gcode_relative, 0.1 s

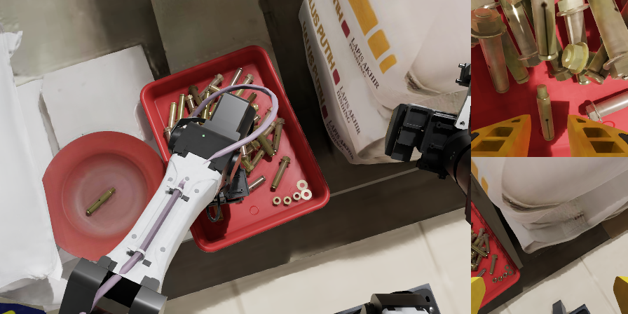R 213 -307 324, 46 -26 -85, -51 -86 -1, 94. L 283 -30 40, -2 -1 -100, -10 -99 1, 26. Camera 105 -10 954, 24 -7 -97, -30 -96 0

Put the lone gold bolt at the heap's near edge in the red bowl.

T2 G91 G1 X-1.4 Y-9.2 Z1.2 A1.4 B-1.1 C-7.6 S25.6
